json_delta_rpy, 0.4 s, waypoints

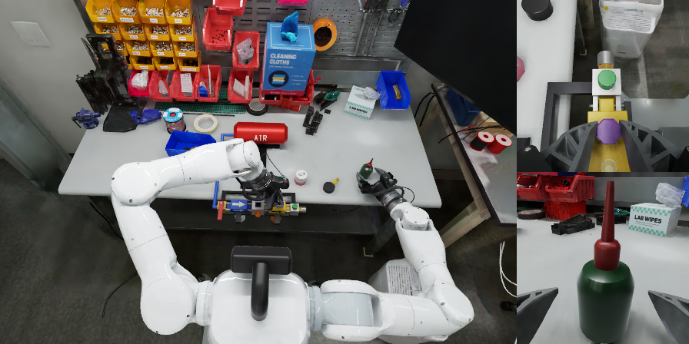R 579 -415 39, 91 33 -26, 34 -94 0, 75. L 399 -63 68, 0 -47 -88, -100 0 0, 19. Camera -143 2 1061, 56 2 -83, 5 -100 1

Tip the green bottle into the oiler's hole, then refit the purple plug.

{"right": {"position": {"x": 12.2, "y": 3.5, "z": -4.8}, "rotation": {"roll": 0.0, "pitch": 0.2, "yaw": 0.0}, "grip": 0.99}, "left": {"position": {"x": -1.0, "y": -0.2, "z": -1.1}, "rotation": {"roll": 0.0, "pitch": -0.1, "yaw": -0.4}, "grip": 0.00}}
